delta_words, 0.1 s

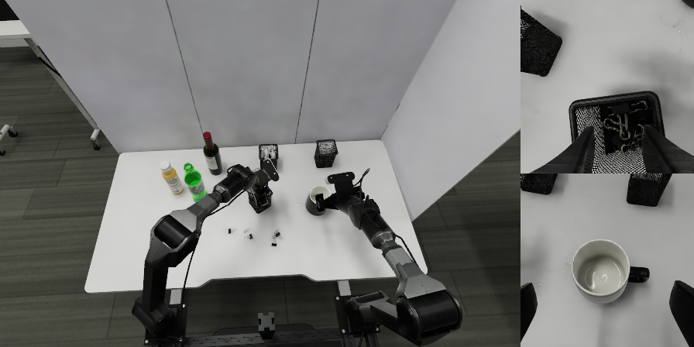R 219 841 437, -14 75 64, 98 1 21, 99. L -17 911 500, 23 92 32, 45 19 -87, 34. Camera 1040, -2 85 53, 100 2 0

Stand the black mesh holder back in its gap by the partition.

R tipaway 0 open 1 L left 9 up 6 near 1 tipaway 1 ccw 1 tipright 1 open 5
